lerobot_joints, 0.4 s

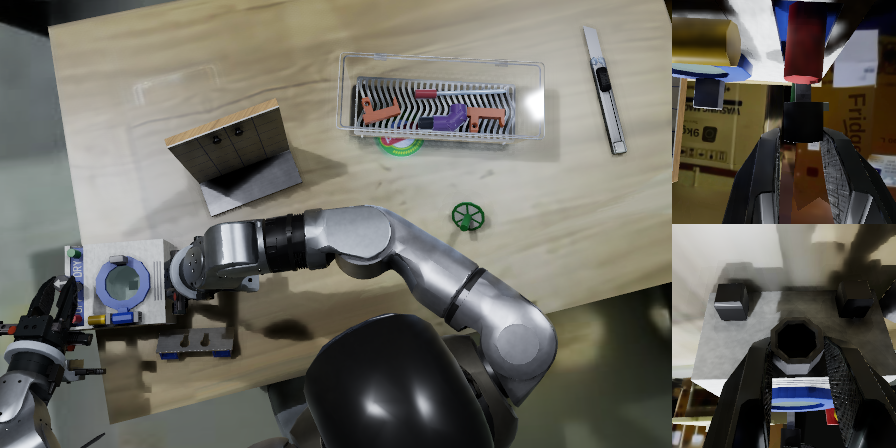R joints -96 9 68 45 -96 -57 7, 266 180 49, 19 46 -87, -92 40 2, 26. L joints -16 96 -36 13 93 3 37, 315 300 98, 76 -42 -50, 44 89 -9, 20. Camera 100 19 931, 15 -8 -99, -46 -89 0
{"right_j1.pos": -96.1, "right_j2.pos": 8.7, "right_j3.pos": 68.3, "right_j4.pos": 45.3, "right_j5.pos": -95.9, "right_j6.pos": -57.1, "right_j7.pos": 6.9, "right_grip.pos": 32, "left_j1.pos": -15.9, "left_j2.pos": 95.6, "left_j3.pos": -36.2, "left_j4.pos": 12.7, "left_j5.pos": 92.8, "left_j6.pos": 3.1, "left_j7.pos": 36.6, "left_grip.pos": 24}

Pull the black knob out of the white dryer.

{"right_j1.pos": -95.5, "right_j2.pos": 7.9, "right_j3.pos": 68.3, "right_j4.pos": 44.3, "right_j5.pos": -96.1, "right_j6.pos": -56.5, "right_j7.pos": 7.6, "right_grip.pos": 0, "left_j1.pos": -14.5, "left_j2.pos": 98.7, "left_j3.pos": -36.1, "left_j4.pos": 7.4, "left_j5.pos": 92.5, "left_j6.pos": 4.6, "left_j7.pos": 30.5, "left_grip.pos": 0}
